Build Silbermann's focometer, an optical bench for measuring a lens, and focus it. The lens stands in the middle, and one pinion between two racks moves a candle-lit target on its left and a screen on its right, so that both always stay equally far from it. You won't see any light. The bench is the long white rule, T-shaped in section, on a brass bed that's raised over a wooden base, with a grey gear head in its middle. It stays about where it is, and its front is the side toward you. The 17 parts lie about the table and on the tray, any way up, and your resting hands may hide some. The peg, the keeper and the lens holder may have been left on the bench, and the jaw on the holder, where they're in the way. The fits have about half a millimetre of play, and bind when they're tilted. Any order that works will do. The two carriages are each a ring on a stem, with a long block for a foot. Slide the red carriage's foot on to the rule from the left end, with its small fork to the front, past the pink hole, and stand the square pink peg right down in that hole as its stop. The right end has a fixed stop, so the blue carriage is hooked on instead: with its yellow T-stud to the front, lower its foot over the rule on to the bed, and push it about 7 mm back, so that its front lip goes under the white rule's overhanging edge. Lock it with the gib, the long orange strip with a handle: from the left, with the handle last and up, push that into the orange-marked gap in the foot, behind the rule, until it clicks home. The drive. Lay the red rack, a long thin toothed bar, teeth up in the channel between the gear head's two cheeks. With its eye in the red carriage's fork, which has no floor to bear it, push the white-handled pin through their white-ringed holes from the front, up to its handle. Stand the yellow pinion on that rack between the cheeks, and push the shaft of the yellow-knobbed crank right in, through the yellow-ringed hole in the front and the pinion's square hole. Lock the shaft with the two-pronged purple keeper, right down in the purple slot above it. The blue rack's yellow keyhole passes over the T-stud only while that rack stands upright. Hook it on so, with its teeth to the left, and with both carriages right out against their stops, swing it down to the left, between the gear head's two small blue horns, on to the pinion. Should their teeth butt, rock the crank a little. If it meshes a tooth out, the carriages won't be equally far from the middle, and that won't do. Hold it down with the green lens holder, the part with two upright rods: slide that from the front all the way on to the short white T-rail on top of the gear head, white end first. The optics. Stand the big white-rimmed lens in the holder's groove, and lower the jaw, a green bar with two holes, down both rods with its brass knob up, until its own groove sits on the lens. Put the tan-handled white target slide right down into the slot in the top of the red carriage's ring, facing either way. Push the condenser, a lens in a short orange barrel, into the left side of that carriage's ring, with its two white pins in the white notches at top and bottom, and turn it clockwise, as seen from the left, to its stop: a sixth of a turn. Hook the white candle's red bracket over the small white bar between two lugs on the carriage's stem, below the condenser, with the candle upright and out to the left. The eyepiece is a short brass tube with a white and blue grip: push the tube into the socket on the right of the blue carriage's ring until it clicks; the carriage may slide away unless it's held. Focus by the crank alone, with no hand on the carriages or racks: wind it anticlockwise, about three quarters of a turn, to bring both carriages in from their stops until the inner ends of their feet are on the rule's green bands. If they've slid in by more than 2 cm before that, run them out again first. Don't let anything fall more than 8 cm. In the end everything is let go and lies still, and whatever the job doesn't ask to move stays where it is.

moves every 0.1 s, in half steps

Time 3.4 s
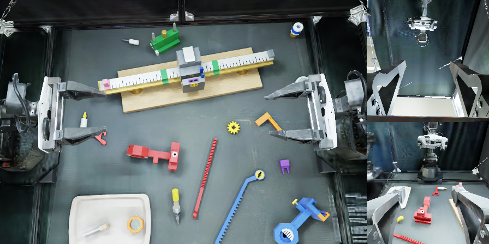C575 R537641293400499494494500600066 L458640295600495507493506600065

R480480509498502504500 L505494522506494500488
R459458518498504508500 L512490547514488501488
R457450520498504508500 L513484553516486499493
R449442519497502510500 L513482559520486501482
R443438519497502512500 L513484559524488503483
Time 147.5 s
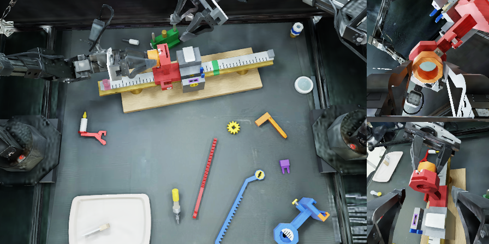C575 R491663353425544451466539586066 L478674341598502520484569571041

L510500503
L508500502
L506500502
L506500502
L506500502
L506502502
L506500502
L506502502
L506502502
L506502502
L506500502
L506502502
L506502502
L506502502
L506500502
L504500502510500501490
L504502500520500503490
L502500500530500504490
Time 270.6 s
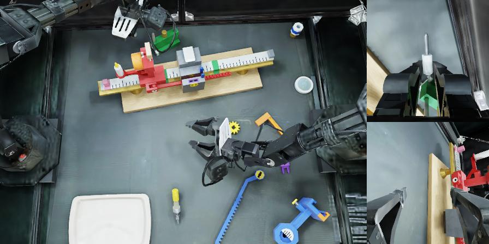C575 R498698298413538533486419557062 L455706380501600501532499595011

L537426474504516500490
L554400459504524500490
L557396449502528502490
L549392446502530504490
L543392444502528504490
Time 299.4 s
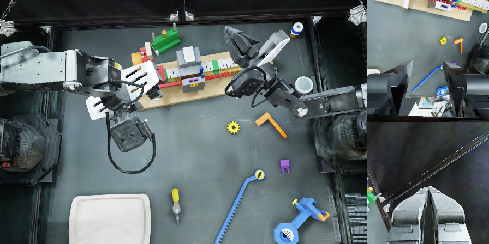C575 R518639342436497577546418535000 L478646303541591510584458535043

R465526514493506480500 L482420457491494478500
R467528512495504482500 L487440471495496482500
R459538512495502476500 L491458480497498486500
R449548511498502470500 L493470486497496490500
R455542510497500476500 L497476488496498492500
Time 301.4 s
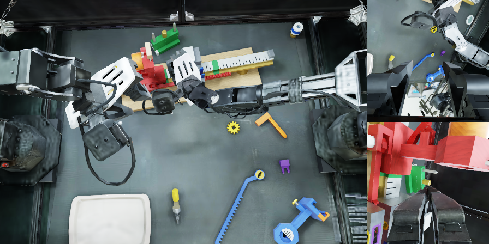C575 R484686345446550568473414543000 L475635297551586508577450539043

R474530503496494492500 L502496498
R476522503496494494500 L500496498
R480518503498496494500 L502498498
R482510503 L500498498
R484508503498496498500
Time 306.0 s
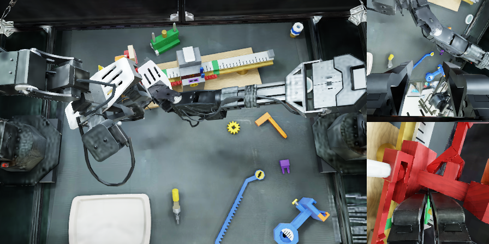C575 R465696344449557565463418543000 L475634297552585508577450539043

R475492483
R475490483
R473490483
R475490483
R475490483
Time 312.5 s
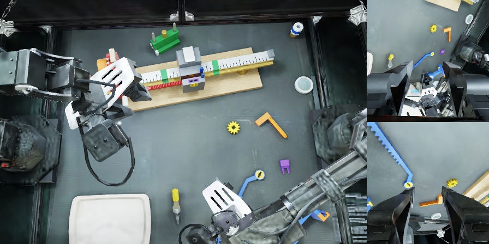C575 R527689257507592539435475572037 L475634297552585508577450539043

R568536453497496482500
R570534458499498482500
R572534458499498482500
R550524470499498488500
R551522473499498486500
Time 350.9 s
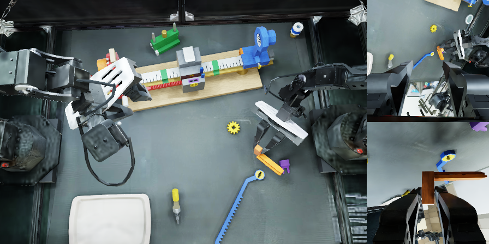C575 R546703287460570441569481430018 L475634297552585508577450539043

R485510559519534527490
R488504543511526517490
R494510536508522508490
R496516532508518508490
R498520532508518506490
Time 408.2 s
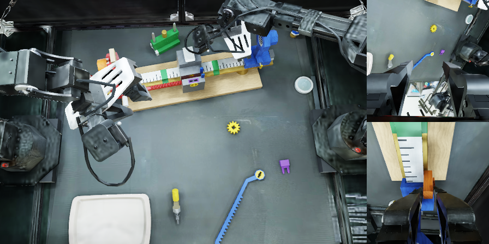C575 R537694359523597507479498598014 L475634297552585508577450539043

R531500512496502494490
R531500512498502494490
R531500512498502494490
R531500512496502492490
R531500512496502492490
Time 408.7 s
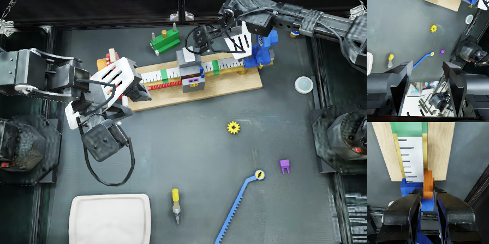C575 R537694359522597507479497598014 L475634297552585508577450539043

R529500512496502492490
R529500512496502492490
R525498511498502494490
R520500507
R514500507498502496490
R512500507500502498490
R512500507500502498531
R512500507498502498531
R510498507500500498524
R510500508500502498506
R507498510
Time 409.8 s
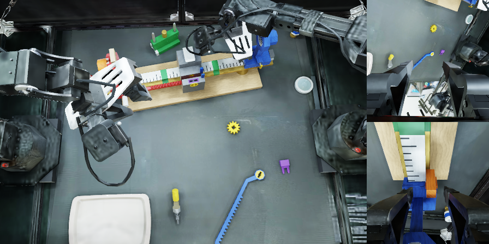C575 R538694358523597506479499598044 L475634297552585508577450539043

R507498510
R507498510
R505498510
R505498510
R505498512
R505498512
R505498512
R505498512
R505498512
R505500512
R502498508
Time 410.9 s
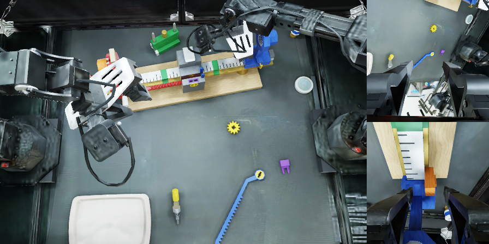C575 R539694359524597506480499598044 L475634297552585508577450539043

R500500506
R500500504
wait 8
R492482496500498502500
R486464491
R482440491
R478422493
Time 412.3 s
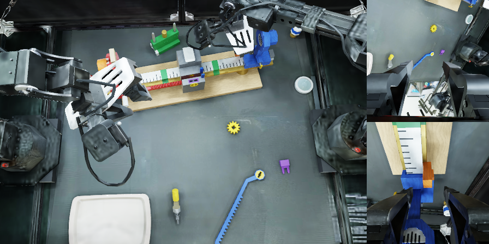C575 R538688360524597506480499598044 L475634297552585508577450539043

R474402493
R474388495
R484390501500498500506
R494400508498500498506
R517422523500500500500
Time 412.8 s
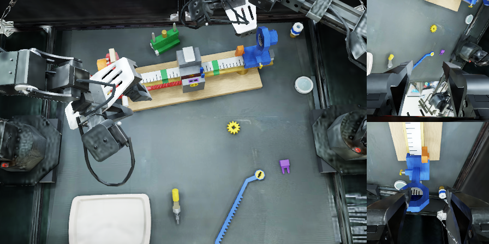C575 R535666361524597506479499598049 L475634297552585508577450539043

R538440538502502502500
R555476551
R561496553502504500500
R564518549
R541516528
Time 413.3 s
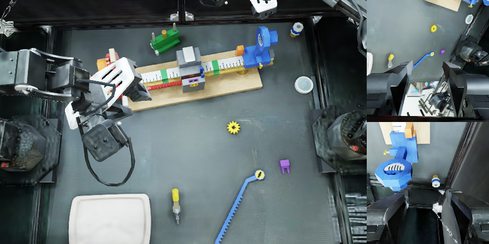C575 R546663371524597506481498598049 L475634297552585508577450539043

R543518528
R550522533500500498500
R560528541
R568534542
R566540535500504498500
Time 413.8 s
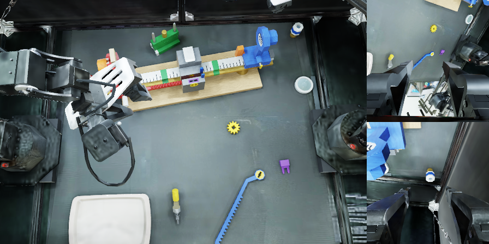C575 R558669380525597507481498598049 L475634297552585508577450539043

R565542529
R563550523
R565554519
R565554517500502498500
R544536508
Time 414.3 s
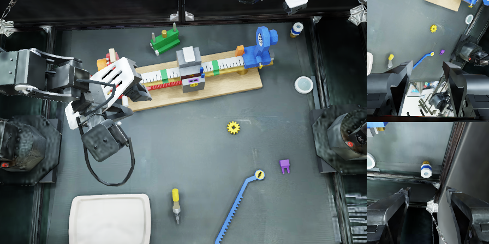C575 R571680386526596506482498598049 L475634297552585508577450539043

R542542504
R544552500498500498500
R554562503
R544546502
R532546498496500498500
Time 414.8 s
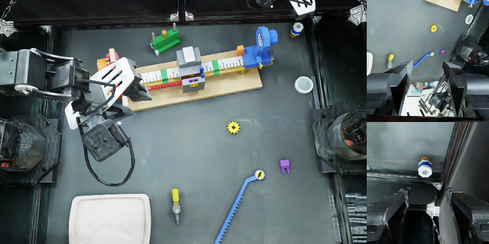C575 R580689387527596507483498598049 L475634297552585508577450539043

R524548495
R524550493494500496500
R522548493494500496500
R520544493494500496500
R514534493
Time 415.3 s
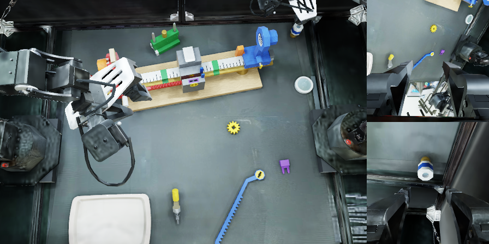C575 R583696388527596506482499598049 L475634297552585508577450539043

R512532491
R510530491
R512532491
R512532493
R508520494498502500500
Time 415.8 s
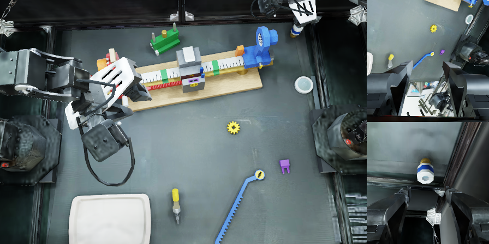C575 R584699388527596506482499598049 L475634297552585508577450539043

R506510492
R504508492
R505508490
R504508492
R504508492
R504508492
R504508492
R504508492
R504508492
R504508492
R502508492
R502506494
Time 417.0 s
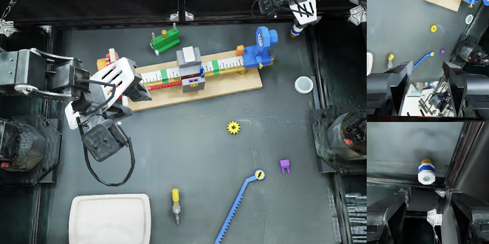C575 R585700388527596506482499598049 L475634297552585508577450539043

R502504496
R502504498
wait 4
R504506498
R506510496502500502500
R508516498
R506516500
R504514502500500500500
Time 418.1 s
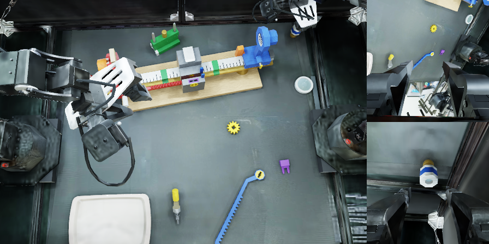C575 R586702387526596506483499598049 L475634297552585508577450539043

R504516500
R504514500
R504516500
R506518500
R506518500
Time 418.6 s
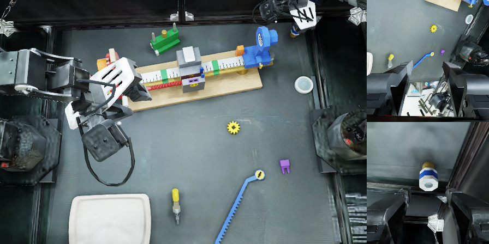C575 R586705387526596506482499598049 L475634297552585508577450539043

R506518502
R506518502
R506518500
R506518500
R506518500
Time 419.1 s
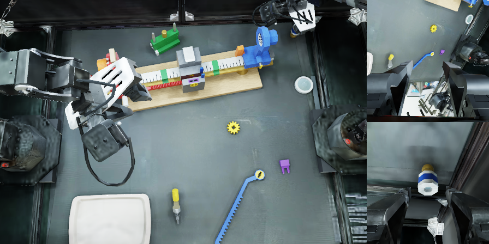C575 R587708387526596506482499598049 L475634297552585508577450539043

R506516500
R506516502
R506518500
R506518500
R504512500
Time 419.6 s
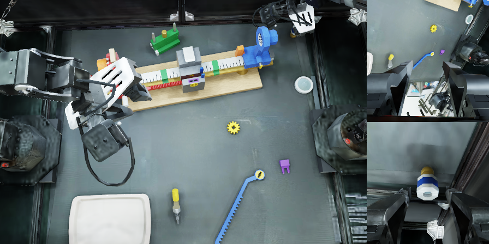C575 R588710388526596506482499598049 L475634297552585508577450539043

R504508500
R502504500
R502504500
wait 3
R500502500500502500460
R500502502500500500460
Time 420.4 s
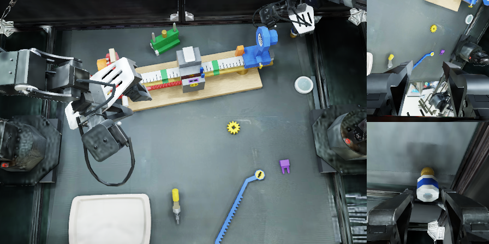C575 R588711388527596506482499598033 L475634297552585508577450539043

R500500502500500500465
R500500502500500500471
R500500502500500500471
R500500502502500500471
hold
hold
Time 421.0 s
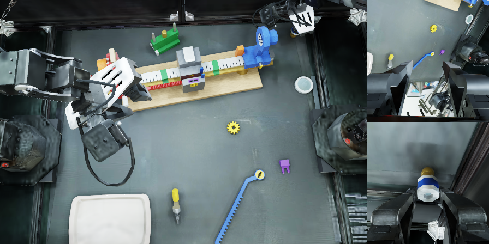C575 R588711388527596506482499598030 L475634297552585508577450539043

hold
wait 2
R502484496 L528508509494490498500
R502464494500500502490 L553516521488482497500
R502462494 L553516523488484497500
R502462492498502506490 L559510527486480493500
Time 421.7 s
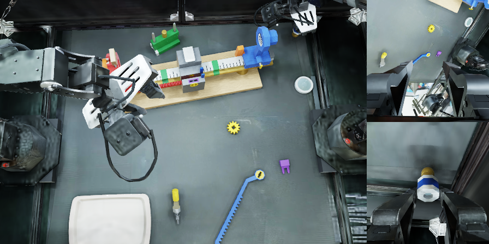C575 R589708387527596504483500599030 L483638299551585507573452548043

R503468486492502508490 L569506526483478489500
R505470486492502508490 L569506526483478489500
R505480476487504511490 L566506531483478489500
R504488466481504515490 L570508534483476487500
R506494460479504515490 L566506533485478487500
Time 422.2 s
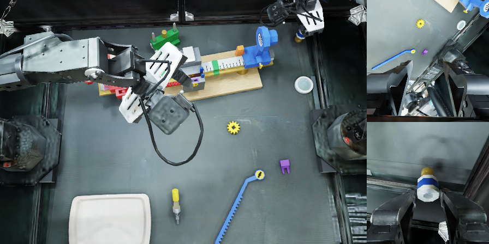C575 R591706380520598492485511598030 L497641304556583505561455565043

R504494458479504517490 L566510535483478487500
R500494456479504521490 L568512542481476487500
R498492458481504521490 L562512543483476489500
R494490460481504523490 L560512545485476487500
R492488460481504525490 L562516547483476487500
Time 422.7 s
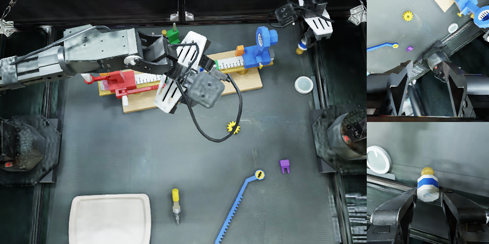C575 R591707371506597475485526596030 L511647311561579504546461580043

R490486463483504523490 L558512547485478487500
R488484465483504525490 L555514553483476487495
R486482465485504527490 L555514557483474487495
R486484467485504527490 L551514555485476487500
R483480471487504527490 L549514557485476487500
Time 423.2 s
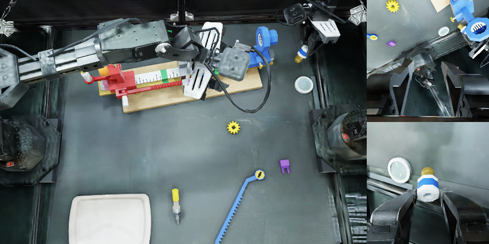C575 R589706363488592462482535592030 L523654321565576506528470591039

R479478471486504529490 L549514561483476485500
R479476473488506529490 L543514560485476485500
R479474477490506530490 L541514564485476485500
R477472481492506532490 L541514566485476485500
R477472483494504530490 L537514564487476485500
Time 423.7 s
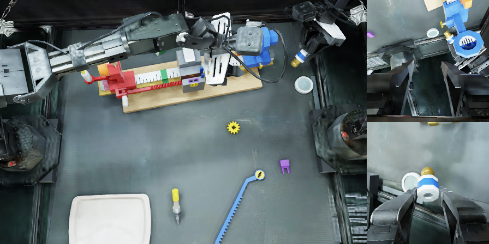C575 R585702358469584456478539589030 L532662333569572508509481598039

R477470485494506532490 L535514568487476485500
R477468485496506534490 L532516570485476485500
R479468487496506532490 L531514570487476485500
R476462491498508536490 L526514573487476483500
R472458493498508540490 L526512575487474483500
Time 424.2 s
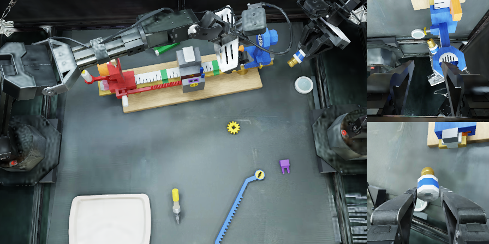C575 R581697355448573455473536589030 L539672346572568512491493599039

R478466497500508530490 L519502557491482488500
R480462501502508532490 L512494545495486490500
R476454501504510538490 L510488535497490490500
R478448507508514544490 L509480524499492490500
R480444509510514545490 L503474518500496492500
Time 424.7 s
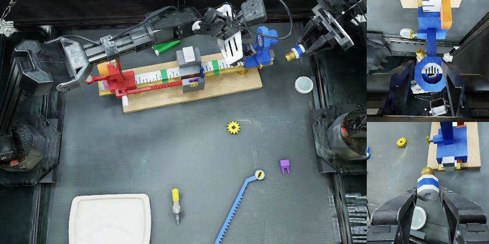C575 R577690355428557461472526592030 L542677353573567514482499598039

R481442515512516545490 L501470512502498494500
R483442515512516545490 L499470510502498494500
R487442519514518543490 L499468510502498494500
R489444519514518539490 L499470510502498494500
R491458514511512527490 L499468510502500494500
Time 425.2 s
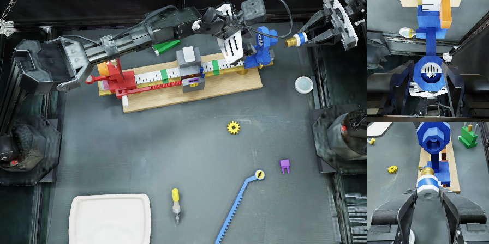C575 R574680359411537475477510597030 L542677353573566514482499598039

R486466507509508520490 L499470510502500494500
R480470503509506518490 L499470512504498494500
R480474503507504514490 L497472512504498494500
R480480501505502510490 L499472510504500496500
R478484497504500508490 L497474510
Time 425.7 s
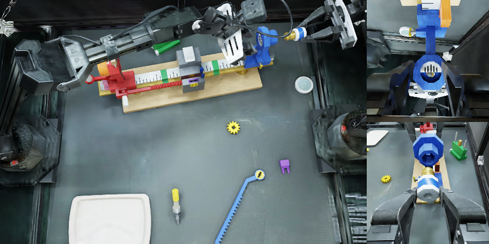C575 R572676360407530481481505598030 L542676353574566514482499598039

R476488495504500506490 L497472510
R478490497 L500472508
R482490497 L500472508502498494500
R482490497 L497470510502498494500
R488490499 L497472510
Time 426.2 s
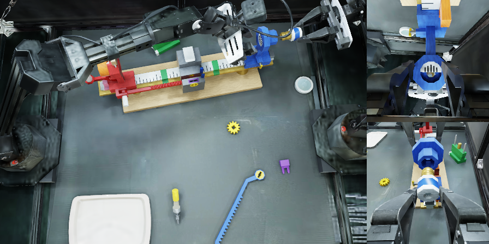C575 R569675360406529481481503598030 L542676353574566514482499598039

R492492500 L498474508
R496492500 L498474508
R496492500 L497474510
R494492500 L498474508
R494492500 L497472510
R494492498 L497474510
R496492500 L497472510
R496492500 L497474510
R496492500 L498474508
R494492500 L498474508
R494492500 L498474508
R496492500 L498474506
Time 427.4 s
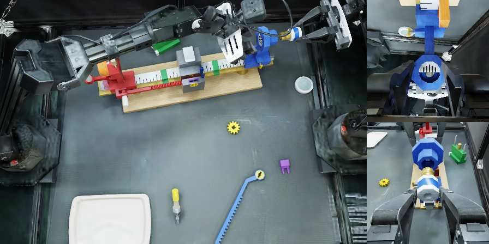C575 R569675360406529481481503598030 L542676354574566515481499598039

R496492500 L500474504
R496494500 L498476504
R496494500 L498476504
R496494500 L498476504
R496494500 L498476504
R496494500 L498476504
R496494500 L500478502
R496496500 L500486502
L500490500
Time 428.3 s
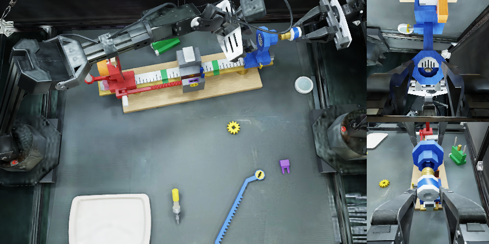C575 R568675360406528481481503598030 L542674354575565515481499598039

L500492500
L500494500
L500494500
L500494500
L500494500
L500496500
L500496500
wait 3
L504498498
L508498496
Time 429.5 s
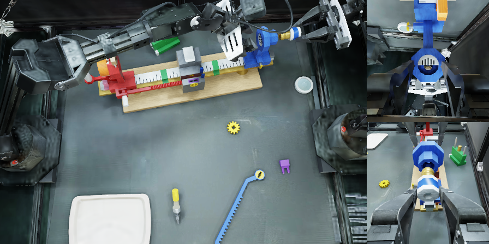C575 R568675360406528481481503598030 L542673355575564516481498598039

L512498497
L514504495
L516514495
L516526495
L516532495498502506500
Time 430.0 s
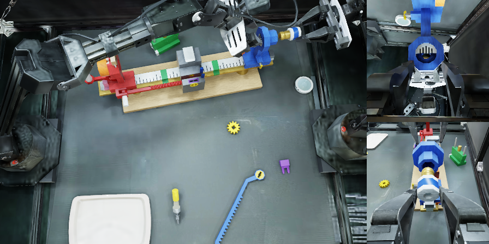C575 R568675360406528481481503598030 L544669356576563517481497598039

L516532495
L512532495
L510530493
L508532494
L506532494
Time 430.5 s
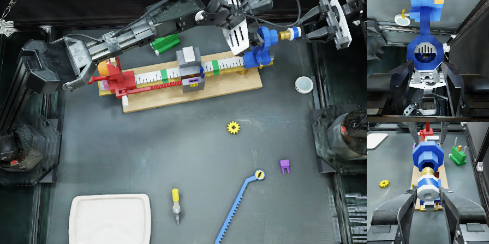C575 R568675360406528481481503598030 L545669356576563516481497598039

L504532494
L506534492
L506532492
L506534492
L506532494
L504534494
L506532492
L506532492
L506532494
L506532494
L506530492
L506534494
L506532492
L506532492
L504532494
L506532492
L504532494
L506532492
L506534492
L506532492
L506532492
L506532492
L506532492
L506532492
L500500500500500500500
L500500500
hold
L500504498
R496500498 L500504498
R490500495500502502490
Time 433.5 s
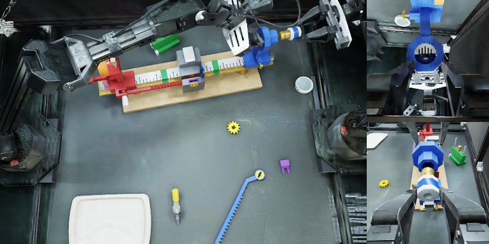C575 R568674360406528481481502598030 L545669356576563516481497598039

R486502497 L500504498
R484506495 L500504498
R488506495
R494504496
R498504496 L502504498
